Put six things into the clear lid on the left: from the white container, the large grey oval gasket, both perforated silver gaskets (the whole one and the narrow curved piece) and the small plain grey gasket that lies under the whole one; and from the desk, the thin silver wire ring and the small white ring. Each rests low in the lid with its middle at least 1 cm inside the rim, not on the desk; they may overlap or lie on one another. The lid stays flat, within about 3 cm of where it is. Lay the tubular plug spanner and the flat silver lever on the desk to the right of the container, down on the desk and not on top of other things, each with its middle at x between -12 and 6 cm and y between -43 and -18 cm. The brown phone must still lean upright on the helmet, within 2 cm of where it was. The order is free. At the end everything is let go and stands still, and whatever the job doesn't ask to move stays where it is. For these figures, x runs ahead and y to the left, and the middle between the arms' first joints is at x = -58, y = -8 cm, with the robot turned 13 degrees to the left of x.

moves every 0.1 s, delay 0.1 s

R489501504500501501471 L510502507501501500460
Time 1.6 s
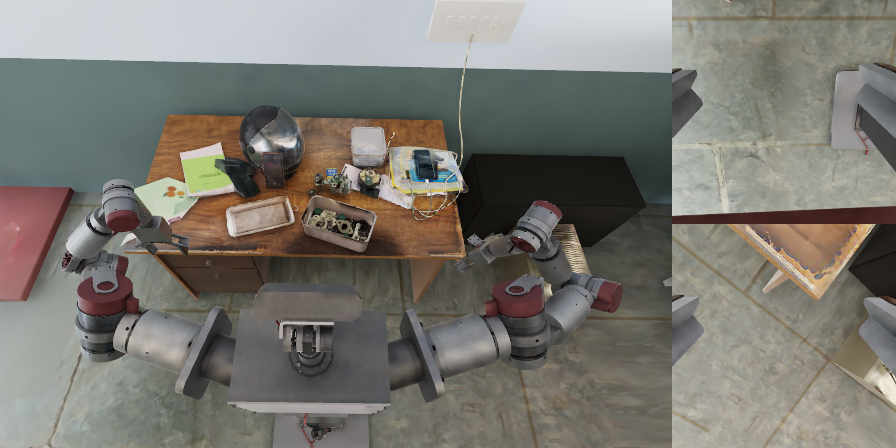C561 R607770372500594534579479558082e651729332 L372772376498600501600502499083e334725350

R477500511500501502471 L520503515502502499460
R460500518500501503481 L536505526504504499464e514491517
R447501524500502503500e458501544 L547507534506505499484e520488522
R436501527500501504500e452498543 L553507541507506498500
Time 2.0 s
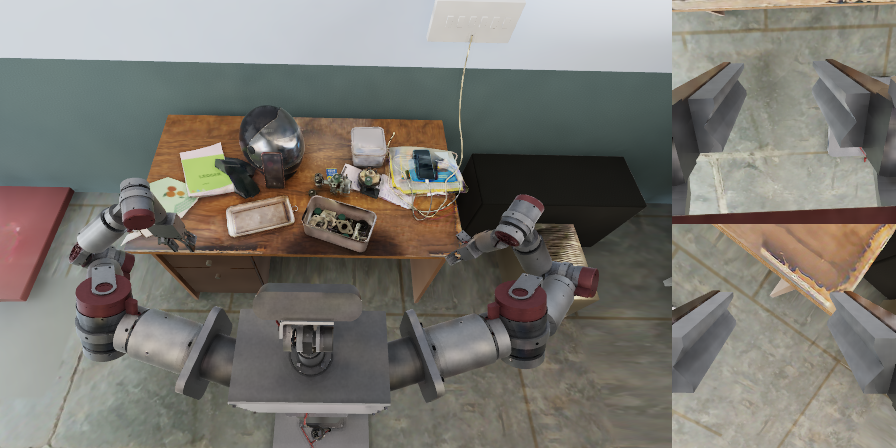C561 R596772376500595532582482554054e641732341 L383774383499600505600502495038e340724355

R433499531501501504500 L558508543507506498500
R431501529500502505500 L560508543507506498500
R431501528499503505500 L560508543507507498500
R432501527499503505500 L560508542507507498500
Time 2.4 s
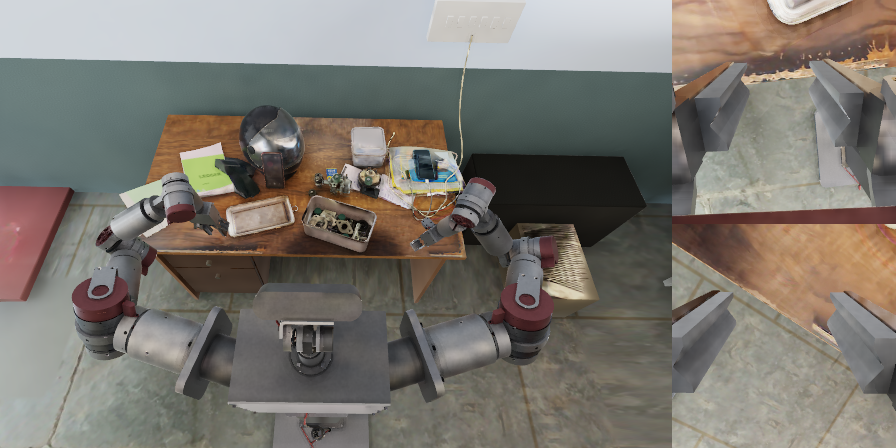C561 R570774389496595531586487550054e620732356 L407778400502599515599500486036e355723364

R431502528500502504500 L560508543507506498500
R432502528500502504500 L561508543507506499500
R433501527499503505500e438503500 L560508542507506499500
R433503526499504505500 L560507542508506498500
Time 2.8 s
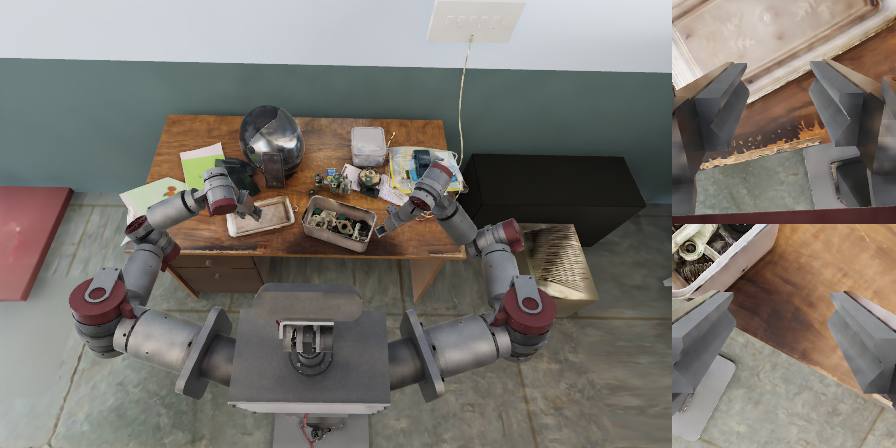C561 R541776403492595530589493545054e594731361 L435783419507596525597500476036e376721370

R430503524499503504500 L560507543508506498500
R438505523498504503500 L555509539506506499500
R443508520497506503500 L551510537506505498500
R462513510497506501500 L536513524504503498500
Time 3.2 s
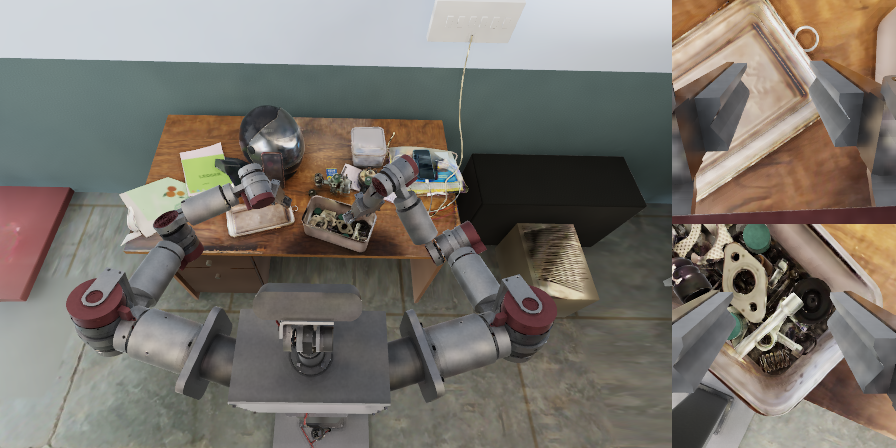C561 R519778413490595529592498539054e570731357 L456787433511594533595500468036e393718370

R482516501496508500500 L517517513
R493509500497504500500 L507510505
R497500501 L502501502
R498498502 L500499502
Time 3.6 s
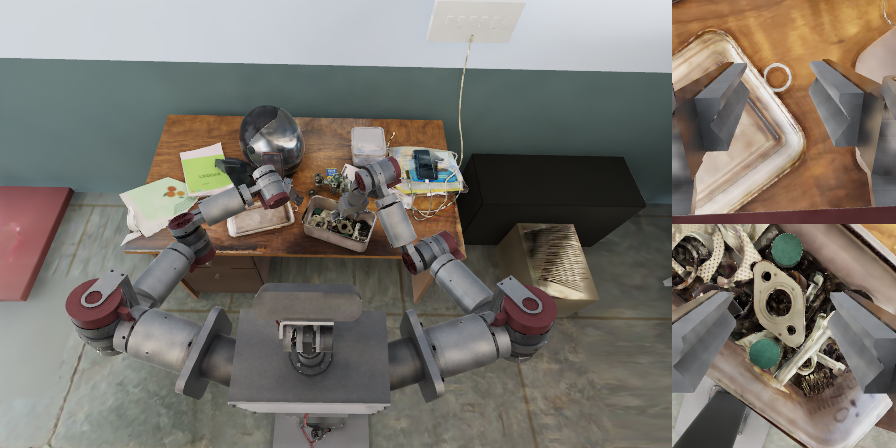C561 R512783414492597525595500531054e555728350 L463792438512593535594500467036e402717369

R499498503 L499499502
R499498503 L499499502
R499498502 L499499503
R500498501
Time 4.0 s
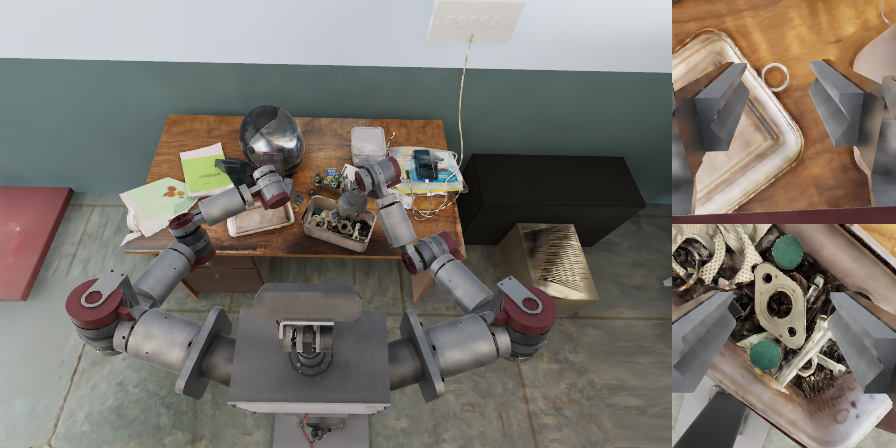C561 R512783414492596525595500531054e555728350 L463792438513593535594500467036e402717369

hold
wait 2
L500491500
L500481500
L501480503501509500464
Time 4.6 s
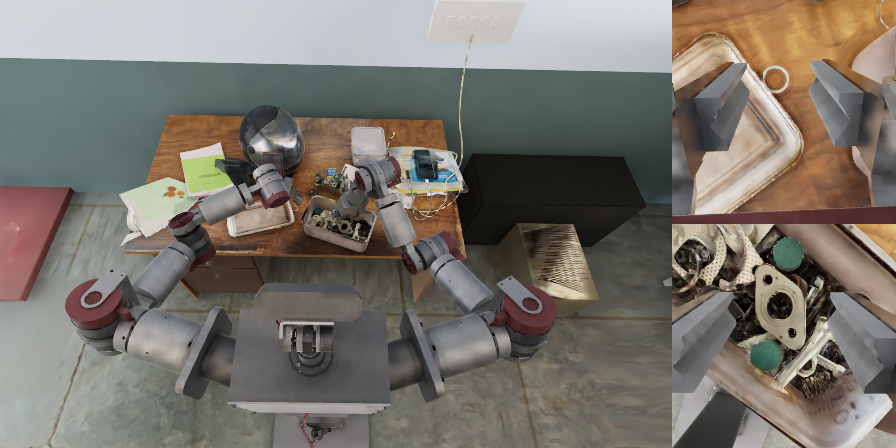C561 R511783415492596525595500532054e555728350 L464789438513593535594500466036e401716369

L503483504501518500464
L502491505501523499477
L503497505501527499500
L501519504501517499500
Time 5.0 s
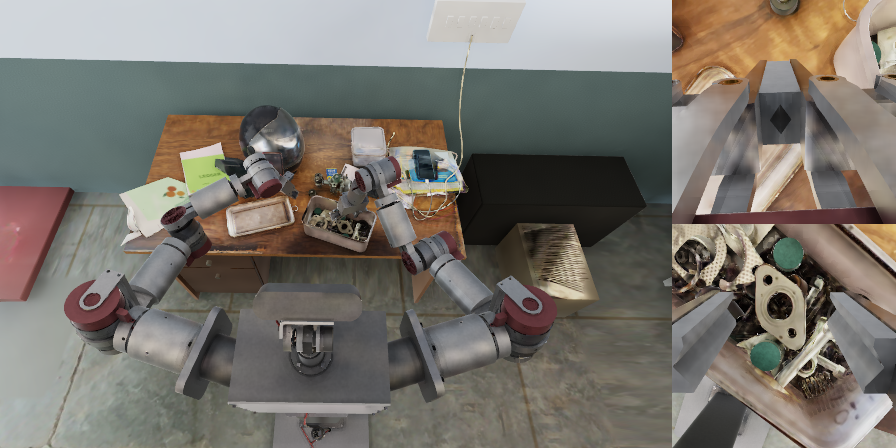C561 R511783415492596525595500532054e555728350 L465784439523592531579501439000e398714371

L501537503500508499500
L501544502499503500500
L503541503
L505531502
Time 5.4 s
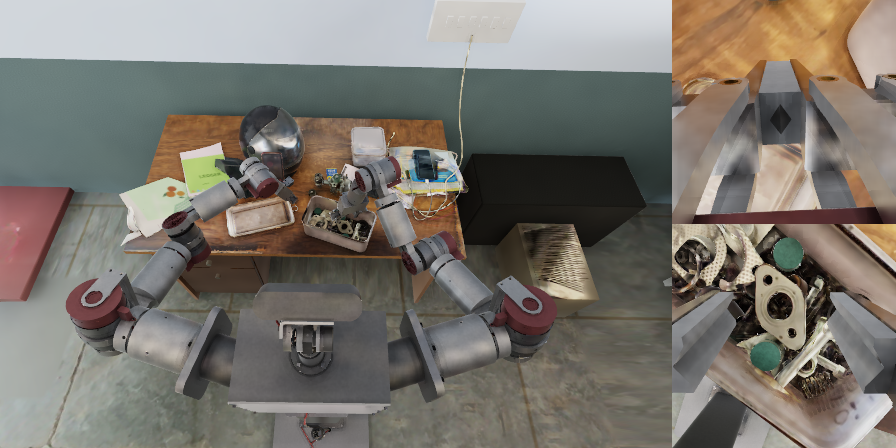C561 R511783415492596525595500532054e555728350 L466798442527592528571500430000e398718369

L506523502
L504511501
L502502499
hold
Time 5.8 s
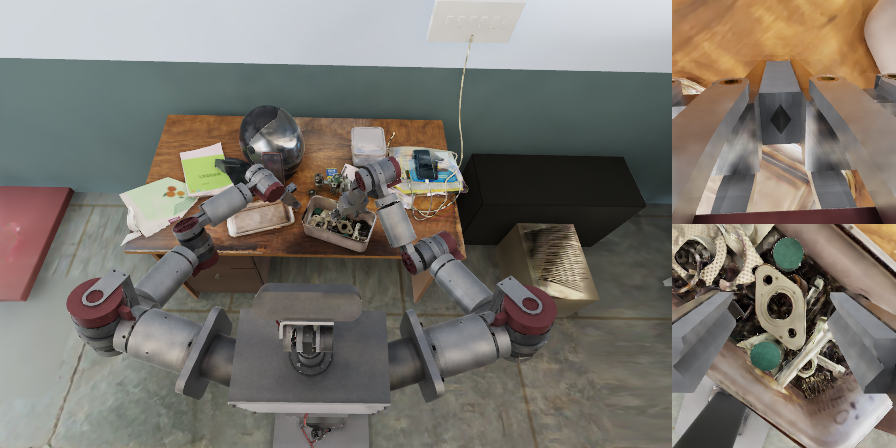C561 R511783415492596525595500532054e555728350 L467806442527592528571500430000e404720367

hold
hold
hold
L501501500
L501502500
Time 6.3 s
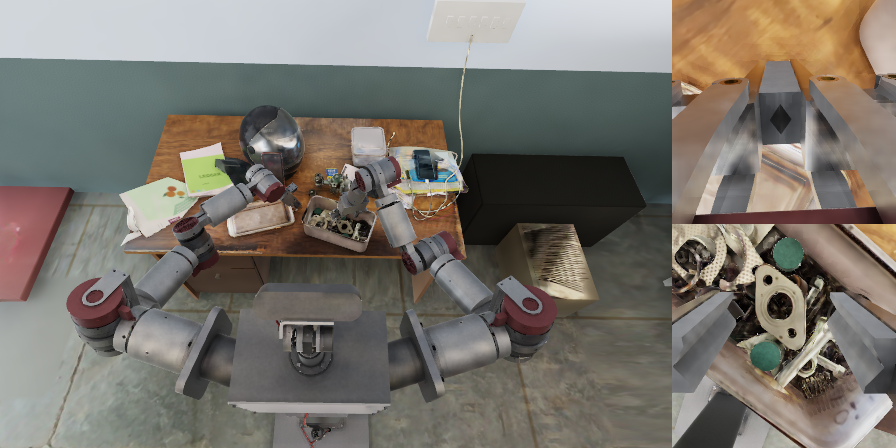C561 R511783415492596525595500532054e555728350 L467806442527592528571500430000e404720367

L501502500
L500502500
L500502500
L500503500
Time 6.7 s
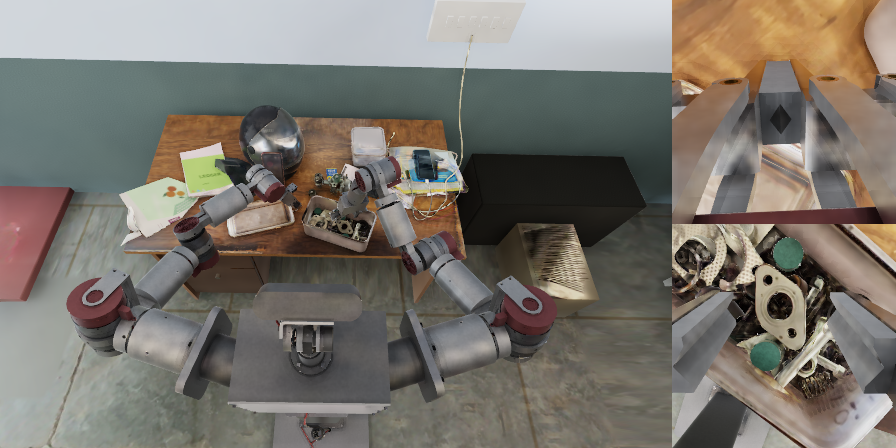C561 R511783415492596525595500532054e555728350 L467806442527592528572500430000e404720367

L500503499
L500502499
L500502500
L500503500
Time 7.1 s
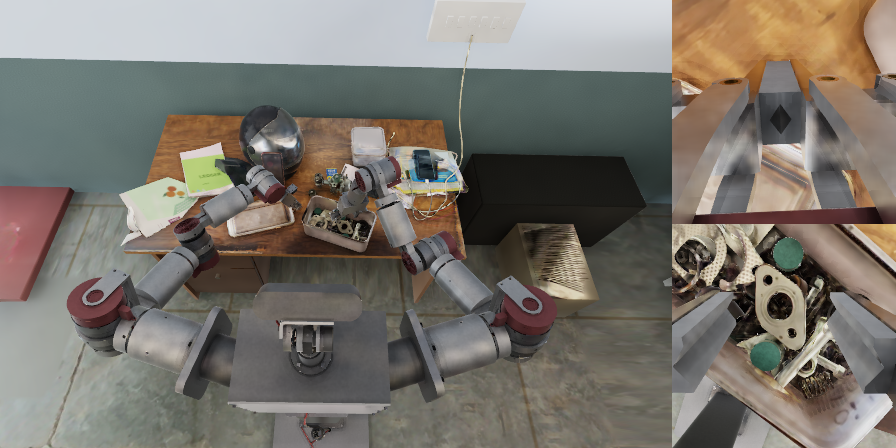C561 R511783415492596525595500532054e555728350 L467807442527592528571500430000e404720366

L500502500
L500502500
L500500500
hold
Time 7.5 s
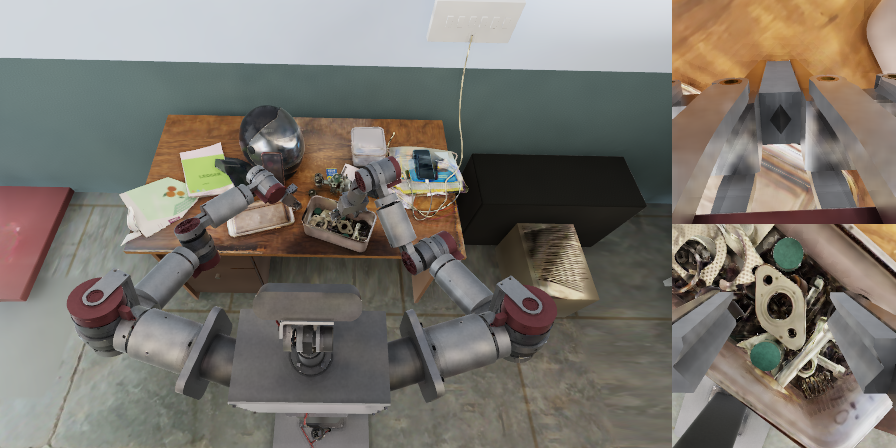C561 R511783415492596525595500532054e555728350 L468807443527592528571500430000e405720366

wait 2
L502500500501500499500
L504500501502500498500
L505501501503500498500
L505500502504500497500
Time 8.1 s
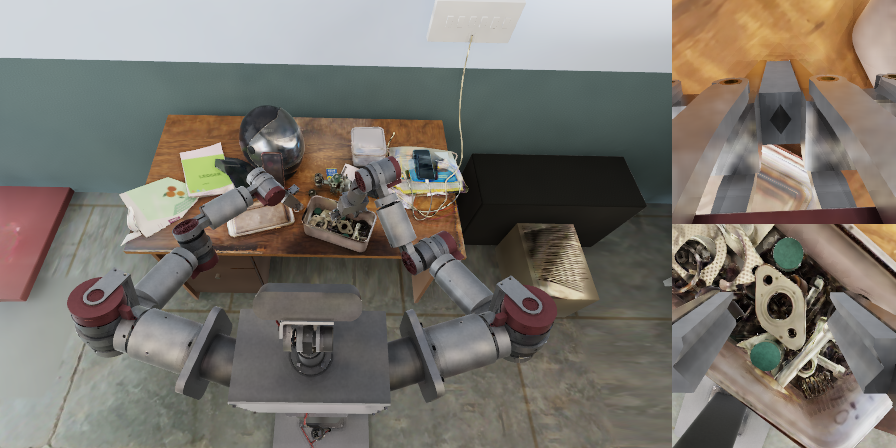C561 R511783415492596525595500532054e555728350 L470807442530591530571500430000e402722366

L504501502503500497500
L504502502502500498500
L504502502503500498500
L504501501503500498500
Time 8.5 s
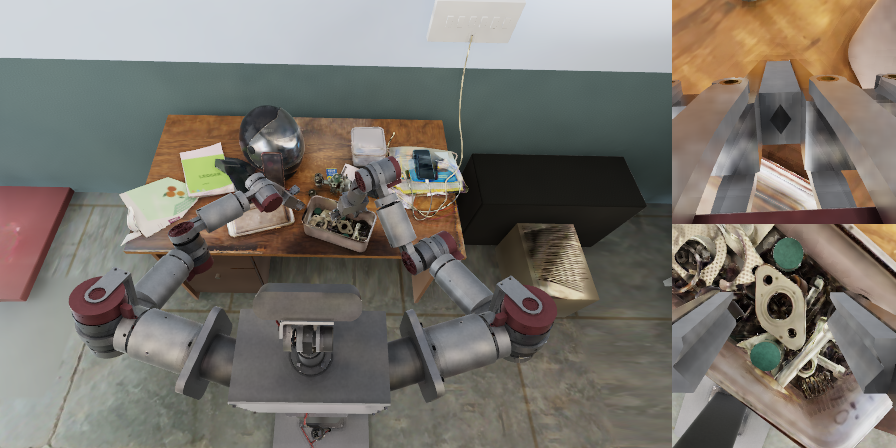C561 R511783415492596525595500532054e555728350 L472807443533588534571500430000e399725366

L502502501502500498500
L503501501
L503501501502500498500
L504500501502500498500
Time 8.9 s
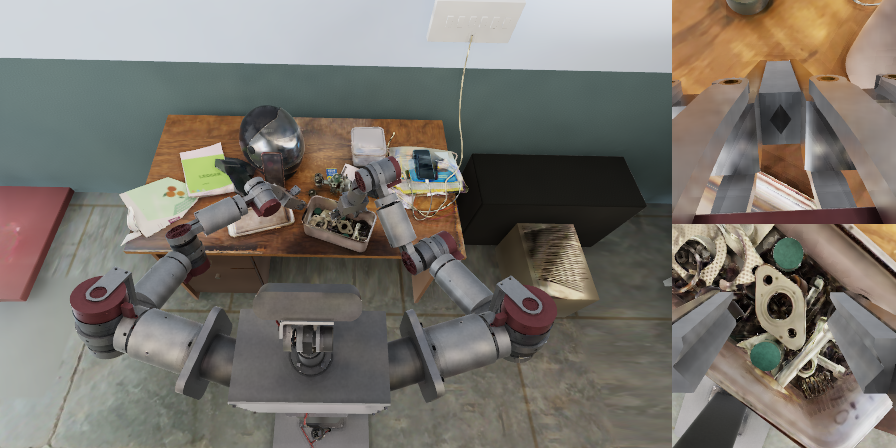C561 R511783415492596525595500532054e555728350 L474807444536586537571500430000e397727366

L502501500501500499500
L503500501501500499500
L502501501502500499500
hold
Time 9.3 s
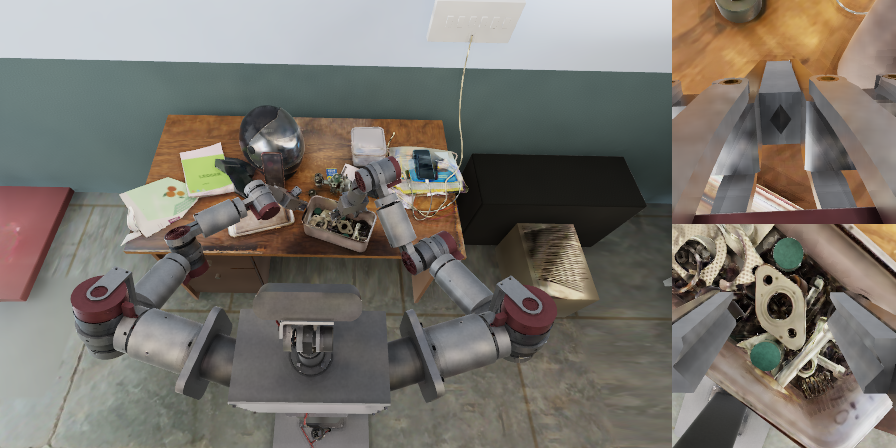C561 R511783415492596525595500532054e555728350 L475807444538584538572500430000e395728365

hold
hold
L500496500
L501491500
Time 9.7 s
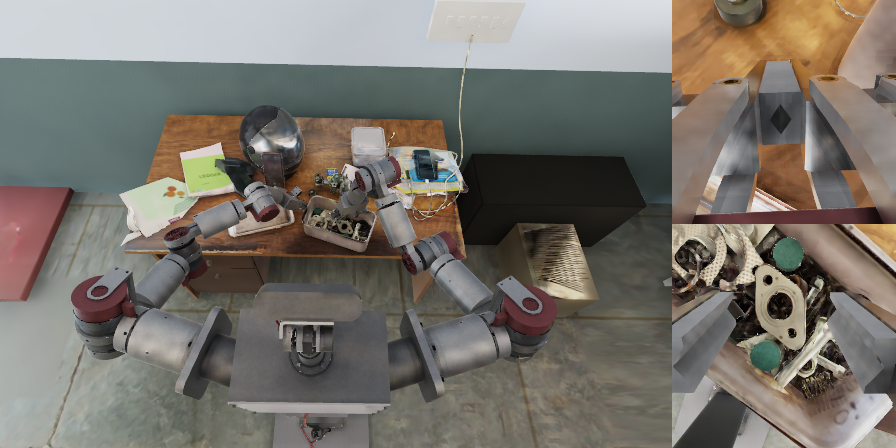C561 R511783415491596525595500532054e555728350 L475807444538584539572500430000e395729365

L500494500
L500498501
L499501501
L500501500
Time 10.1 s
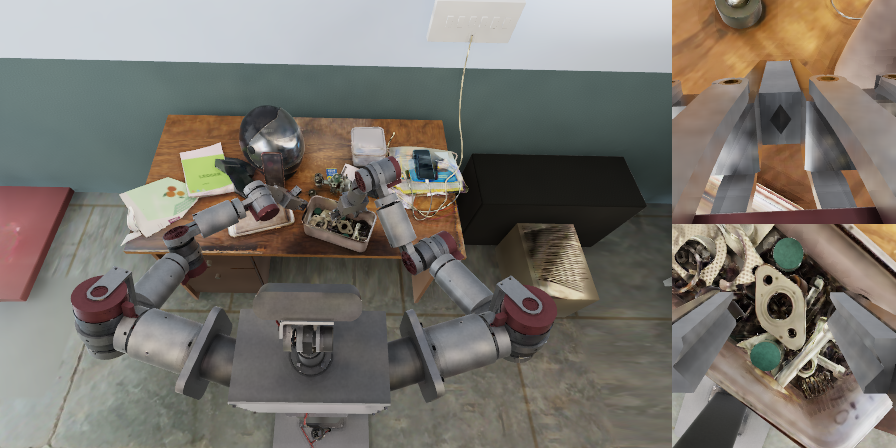C561 R511783415491596525595500532054e555728350 L475806444538584539572500430000e394728365

L500500500
L500500500
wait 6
R499510502 L498499500500505500514
R498519503499499499500 L497499499500510499510
R497531504497499498500 L495499500500512499508
R497540505496499498500 L494499500500514499500
R498532503 L495501500500511498526
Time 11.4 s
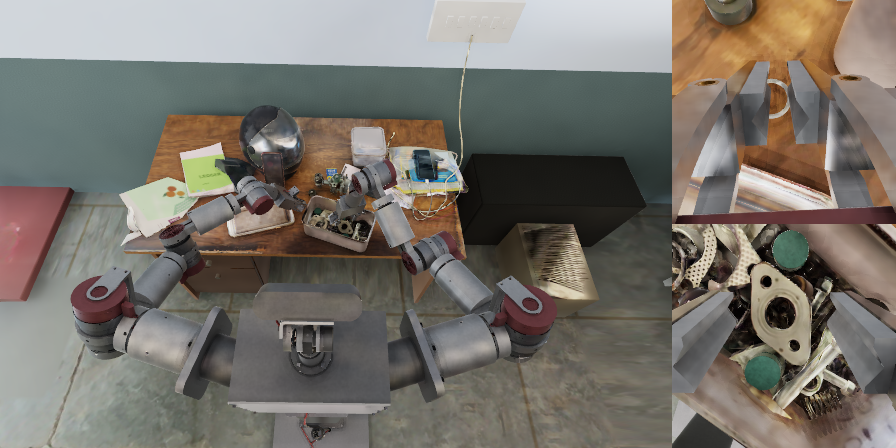C561 R511793416493597523594499533054e555728350 L474806443544584532558501419010e392728366

R499522501 L497503500500508498526
R500512499499499500481 L499502499500504499516
R500504499499500500481
R500500501500500500488
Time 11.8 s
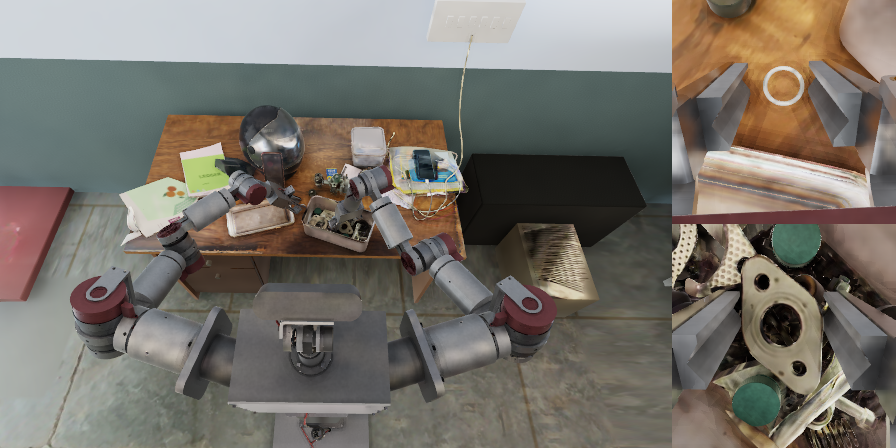C561 R510801417493598521594499534044e555728349 L472806443548583528550500414035e391727367

R500500500500500500491
R500500500500500500491
R500500500500500500491
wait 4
L500501500
L501502500
L502501500
L501501500
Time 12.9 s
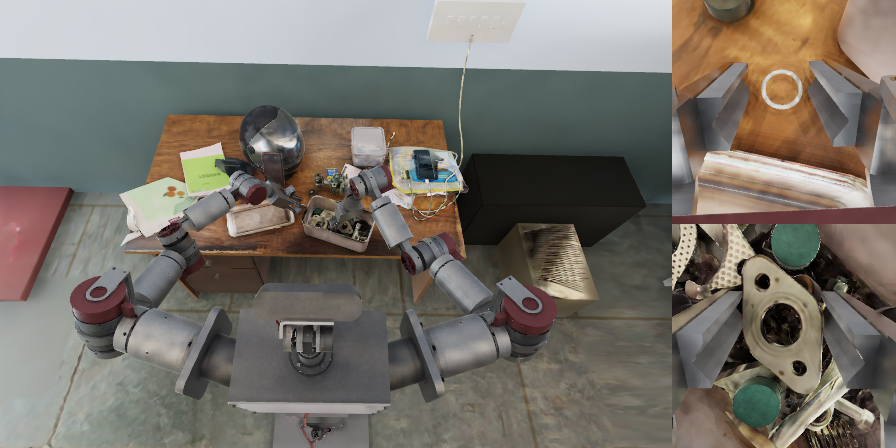C561 R510801417493598521594499534044e555728350 L472807443548583528551500414035e391727367

L501502500
L500502500
L500502500
L500502500
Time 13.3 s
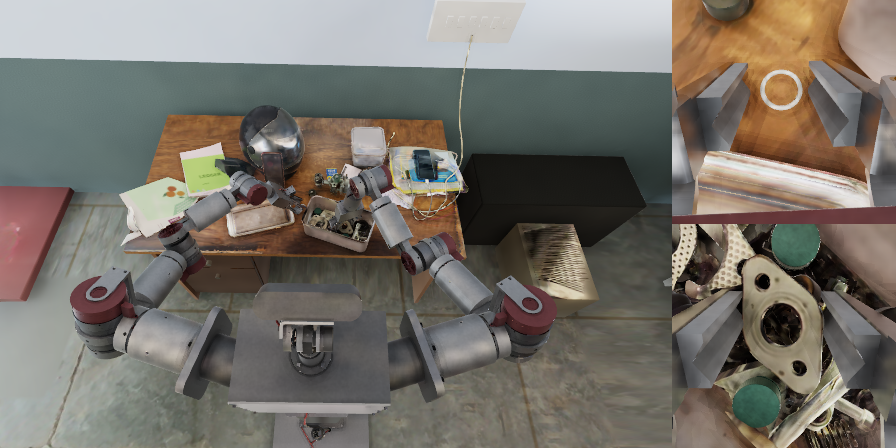C561 R510801417493598521594499534044e555728350 L472807443548583528551500414035e392727367

L500502500
L500503499
L500503499
L500500500
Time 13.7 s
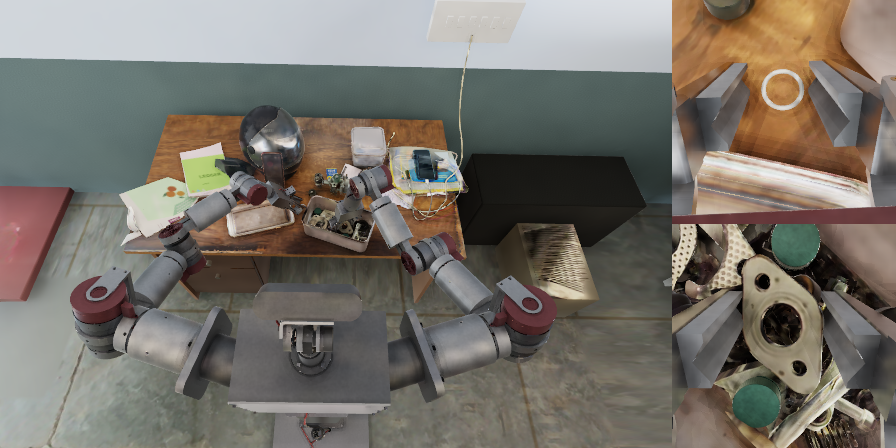C561 R510801417493598521594500534044e555728350 L472807444549583528551500414036e392727366

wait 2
L499500499
L499499498
hold
L499500500500500500489
L499499500500500500489
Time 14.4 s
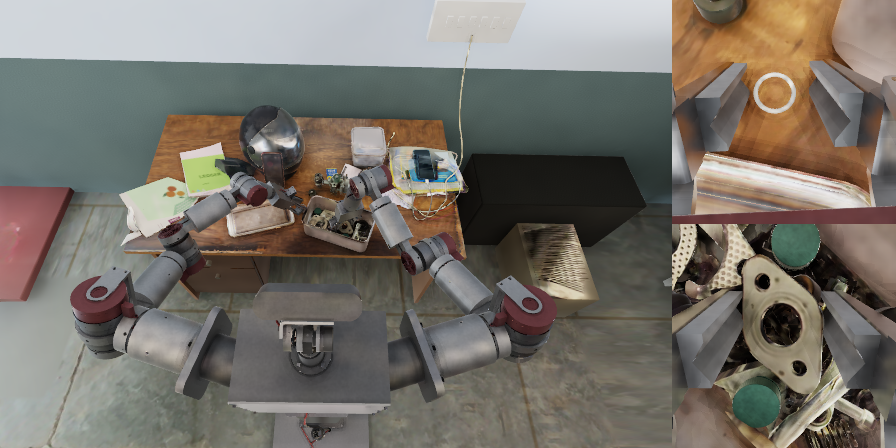C561 R510801417493598521594500534044e555728350 L473807443549582528550500413035e391727366

L499499500500500500485
L500500500500500500491
L500500500500500500492
L500500500500500500492
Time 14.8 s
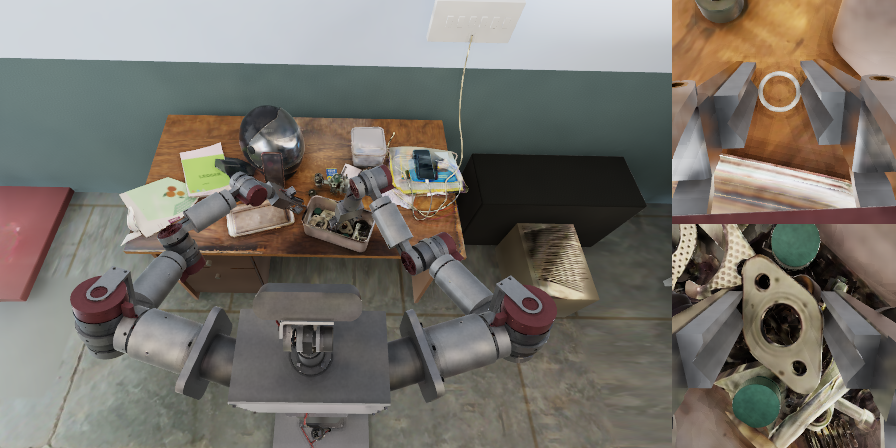C561 R510801417493598521594500534044e555728349 L473807443549582528550500413026e389727367

L500500500500500500492
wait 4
R500490500501500500490 L499490499
R500480500 L497480499
R499462500505497503490 L479477492
R499446501509495504490 L461478485
R487445498511493506490 L451497482
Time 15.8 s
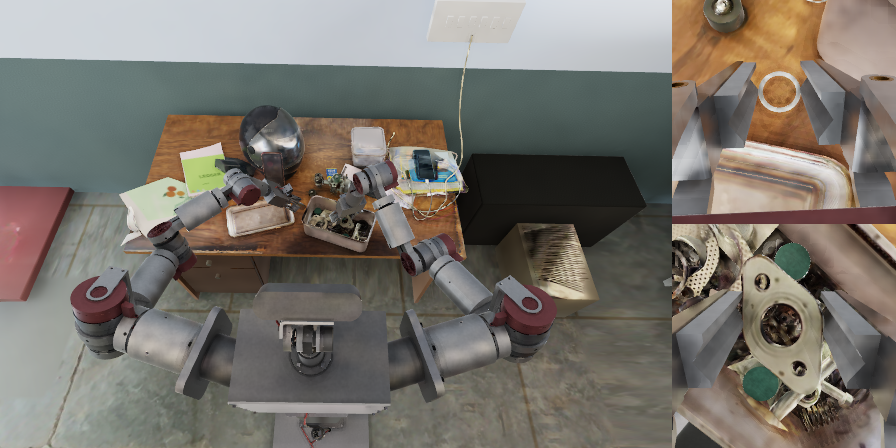C561 R510785418489595528593500537044e554729348 L466798439550582528550499413026e380728366

R475447494512490507490 L448514482
R455470489511487507490 L466521486
R439494485510485507490e494510488 L482522494
R434505481508485506490e494511488 L494512497499500501514
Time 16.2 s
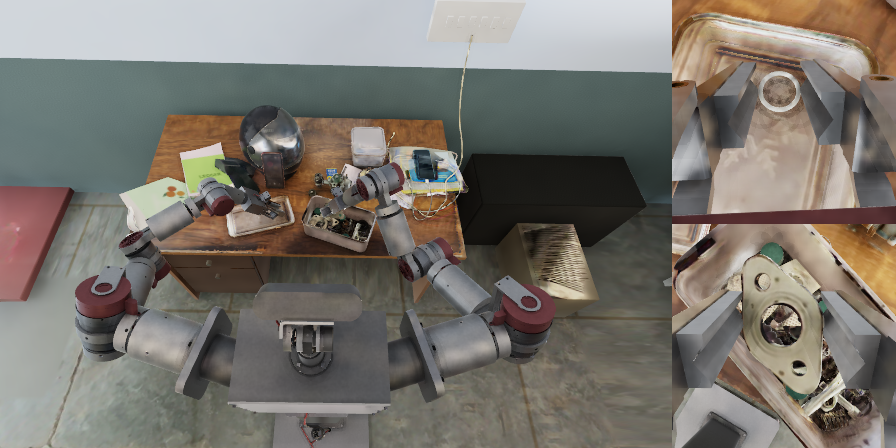C561 R496771415476589539586501551044e553732345 L451803434549583528551500414026e365732362

R436508482508485506490 L498504499499500501511
R438515483507486506490 L501500500500500500507
R440522483506487505490
R454536486504492503490
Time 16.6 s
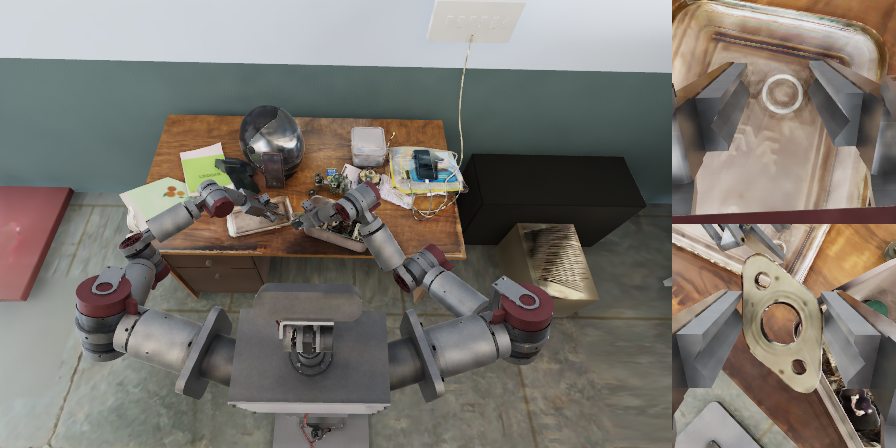C561 R469776410460581543573501568044e550736340 L450805434548583528551500414036e364732362

R466547489502496502490e499509491
R477553491e501508494
R485553496500501500490
R492540496
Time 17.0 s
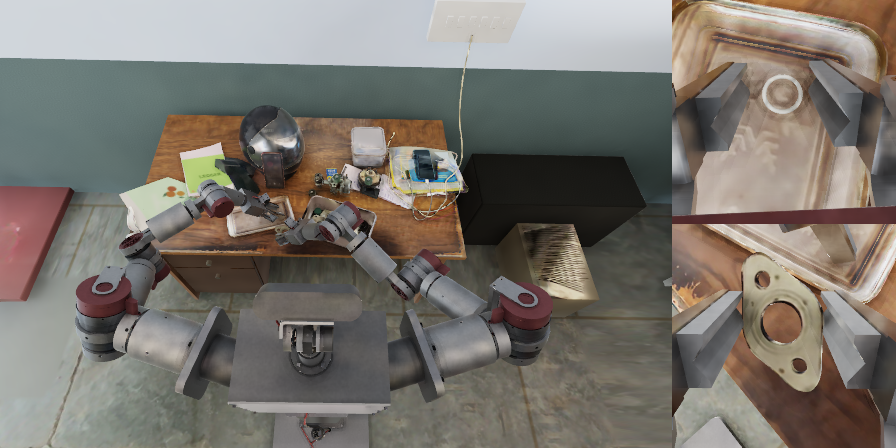C561 R455795406455578543569501572044e548739335 L450805434548583528551500414036e364732362

R495526497
R498512499500500499514
R499502500501500499511
R500499500501500500508
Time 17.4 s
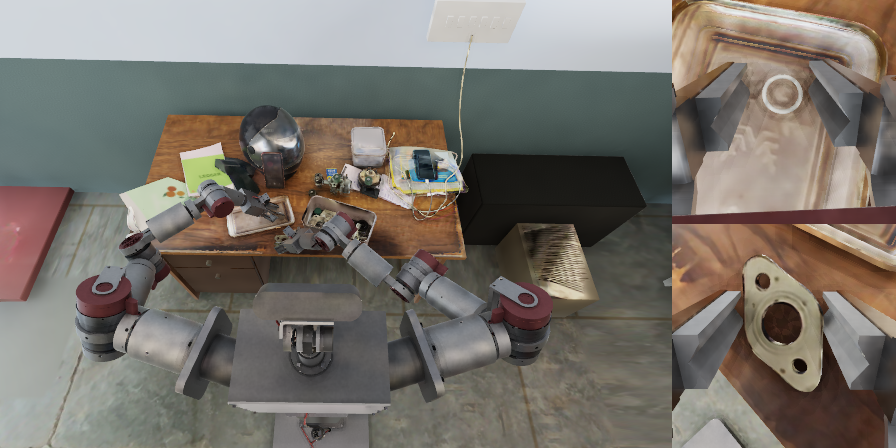C561 R454805405456579543570500571050e548739334 L450805434548583528551500414036e364732362

hold
hold
hold
hold
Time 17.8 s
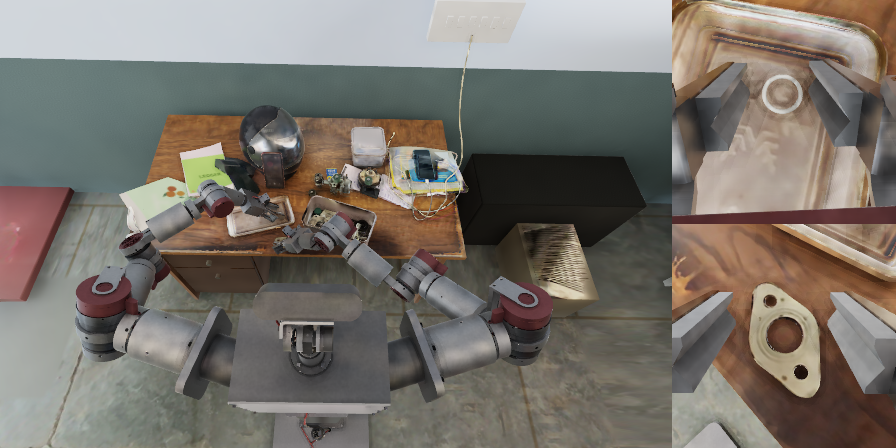C561 R453804405456578544570500571054e548739335 L450805434548583528551500414036e364732362

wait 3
R500490500
R501479501
R504461501500499501500 L502490501
R507446501501498501500 L504481502
R514440502501500501500 L514480507496493495488
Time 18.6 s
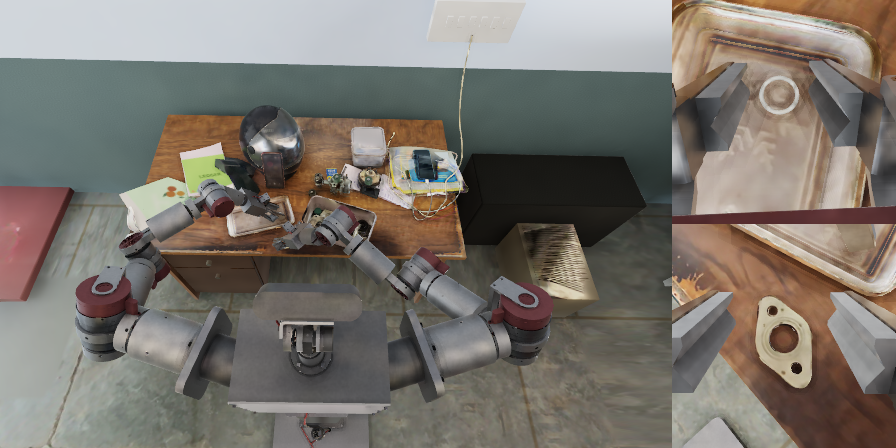C561 R455790405455578543569500572054e549738337 L451802434548583528550500414036e365732363

R519438503500503501500 L523482510492486490488
R537452505496512499473 L523489508489482487493
R554466506492521497473e504486516 L519496507486479486500
R564481506491525496482e505488516 L517499506485479485500
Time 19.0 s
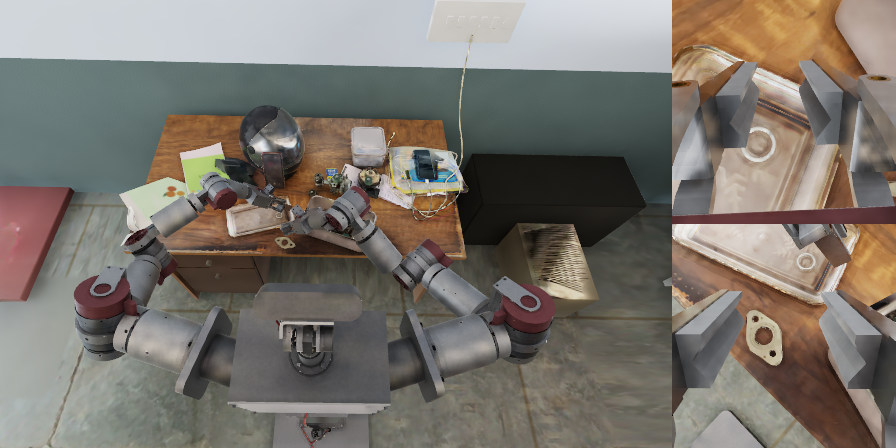C561 R467771405461581544578503562037e549734342 L458797438553580528567480429025e369731364

R567489507491527495500 L517500505486479485500
R567492507490528495500 L516500505486478485500
R567492506489528495500 L516500505486479485500
R563497504489529497500 L515501505486479485500
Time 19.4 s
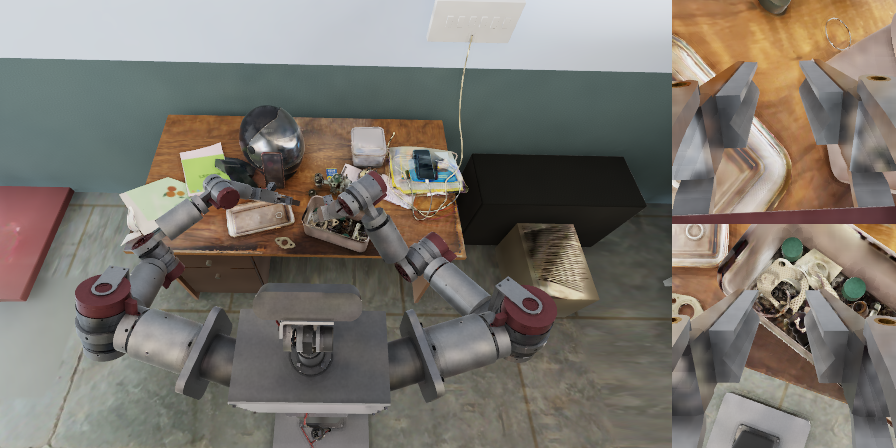C561 R496766408486589543597504525027e550729345 L466797440561573530578450463025e372735362

R559502502489528497500e484488488 L516501505486479485500
R544521502489526498500 L517502505486479486500
R526540498488526500500 L518502506487479486500
R514548500490521500500 L521503507488482487500
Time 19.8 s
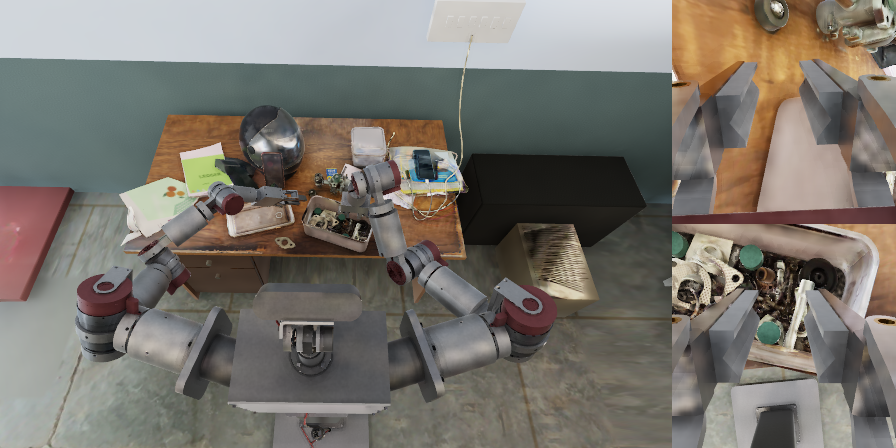C561 R518771408504595530598502482027e545725342 L472797443566566536570429503025e376739359

R505552499491517501500e513504511 L523505507489484488500
R501540498494511501500e513506510 L523504507493489492500
R501526500497505501500 L521506506497495497500
R501513501 L512503504499498499500
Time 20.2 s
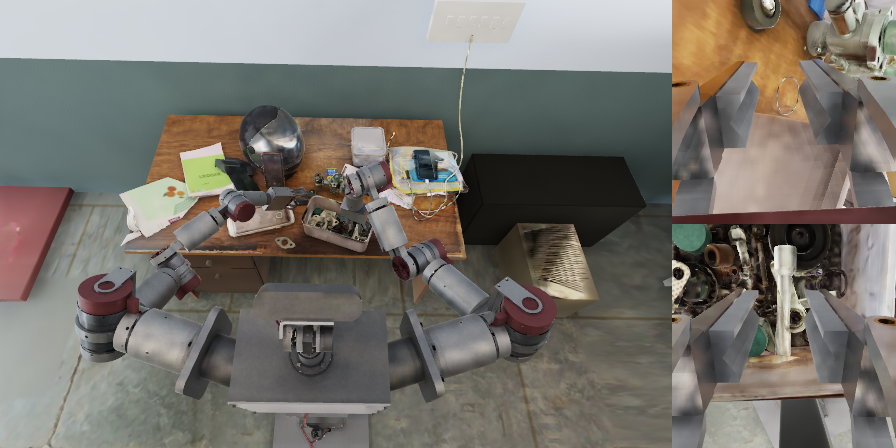C561 R520790407507598518592500460027e549726345 L481799446567563541557422527025e383742358

R501503501 L505499501
hold
hold
hold
